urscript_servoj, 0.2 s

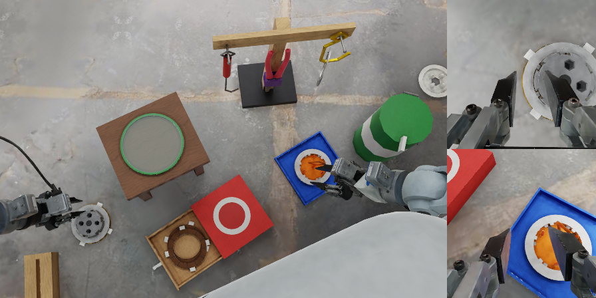R joints -65 16 -44 99 42 14 8, 211 -270 106, 47 44 -77, 68 -73 0, 39. L joints 9 -38 79 -56 -25 -23 39, 389 322 67, 0 -48 -88, -100 8 -5, 27. Camera 123 30 1200, 22 -10 -97, -40 -92 0
servoj([-1.1355, 0.2873, -0.7681, 1.7211, 0.7264, 0.2407, 0.1408]) # right
rq_move(158) # right
servoj([0.1588, -0.6668, 1.3706, -0.9763, -0.4304, -0.3997, 0.6726]) # left
rq_move(188) # left

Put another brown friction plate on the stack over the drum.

rq_move(154) # right
servoj([0.1625, -0.6042, 1.3711, -1.1529, -0.4490, -0.2602, 0.6129]) # left
rq_move(155) # left
